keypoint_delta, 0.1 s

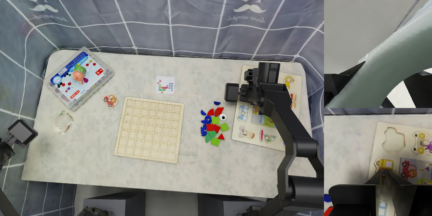R 287 829 315, 4 89 46, 100 0 -8, 7. L -446 685 92, -25 94 23, 68 0 74, 60. Camera 851, -3 95 30, 100 3 0

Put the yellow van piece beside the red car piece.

R500491500507500499493500501 L500500500503500503497500497
